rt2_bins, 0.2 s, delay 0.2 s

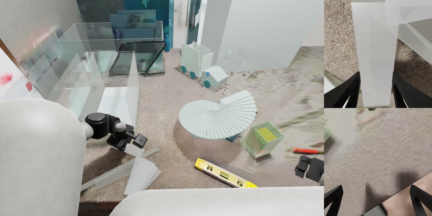R 270 -439 98, 35 -23 -91, -54 -84 0, 89. L 433 226 45, 0 0 -100, -92 40 -1, 42. Base. Camera 65 58 650, 70 1 -71, -1 -100 -2

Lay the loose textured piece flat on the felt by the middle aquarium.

0 128 128 128 128 128 128 2 129 140 126 129 127 150 176 128 128 128
